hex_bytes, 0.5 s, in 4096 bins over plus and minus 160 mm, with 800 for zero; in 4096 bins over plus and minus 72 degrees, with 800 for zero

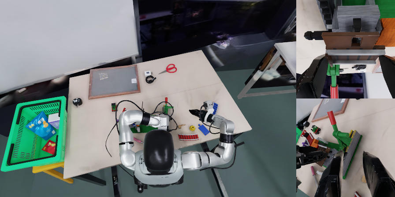R 236 919 456, -68 43 59, 71 58 40, 27. L 56 980 443, -2 87 50, -100 -1 -2, 63. Camera 1095, -2 86 51, 100 2 0

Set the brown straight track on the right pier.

800800800800800800A9783F80187D800800800BC5
